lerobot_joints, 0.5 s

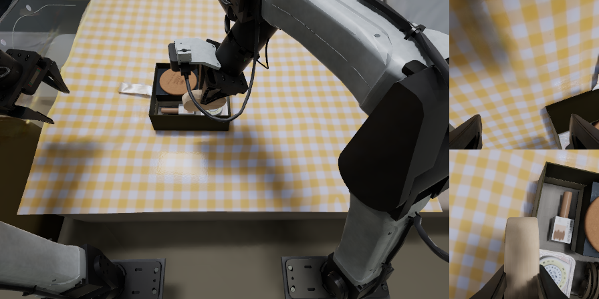R joints 26 117 110 -74 -31 -74, 344 34 165, -11 52 -85, 98 21 1, 22. L joints 22 103 98 -85 10 -52, 317 326 175, 8 -16 -98, 96 -26 12, 66. Camera 48 0 551, 41 -1 -91, -2 -100 0
{"right_j1.pos": 25.9, "right_j2.pos": 117.0, "right_j3.pos": 110.1, "right_j4.pos": -74.1, "right_j5.pos": -31.0, "right_j6.pos": -74.1, "right_grip.pos": 22, "left_j1.pos": 21.7, "left_j2.pos": 102.6, "left_j3.pos": 98.4, "left_j4.pos": -85.0, "left_j5.pos": 10.1, "left_j6.pos": -52.3, "left_grip.pos": 67}

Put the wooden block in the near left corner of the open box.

{"right_j1.pos": 29.4, "right_j2.pos": 134.2, "right_j3.pos": 137.8, "right_j4.pos": -83.1, "right_j5.pos": -34.1, "right_j6.pos": -59.5, "right_grip.pos": 12, "left_j1.pos": 21.7, "left_j2.pos": 102.6, "left_j3.pos": 98.4, "left_j4.pos": -85.0, "left_j5.pos": 10.1, "left_j6.pos": -52.3, "left_grip.pos": 67}
